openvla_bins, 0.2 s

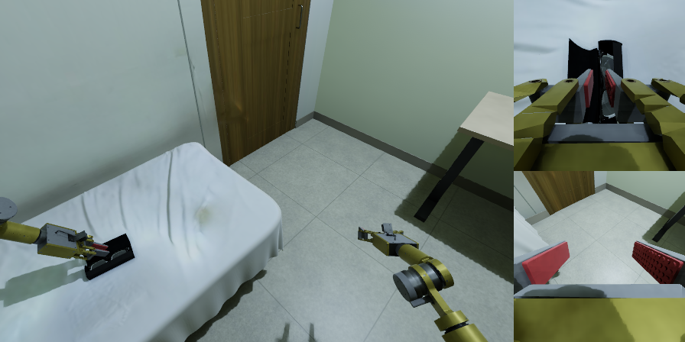R 429 219 911, 2 -5 100, 100 1 -2, 83. L -564 291 896, 42 45 79, 54 57 -61, 17. Base. Camera 888, 0 -73 -68

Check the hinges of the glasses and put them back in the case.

128 128 128 128 128 128 255 131 129 130 129 128 128 58 128 128 128
